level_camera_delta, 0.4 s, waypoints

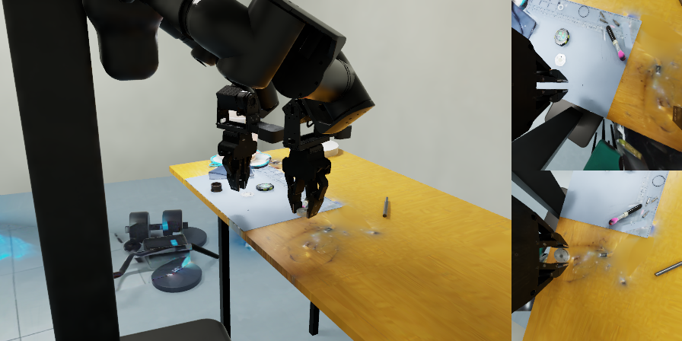R 104 408 926, 0 100 0, 71 0 -71, 31. L -42 425 1112, 0 100 0, -65 0 -76, 14. Camera 490, 0 33 94, 100 0 0

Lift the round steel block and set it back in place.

R500500500500500500489 L522534483500500500501
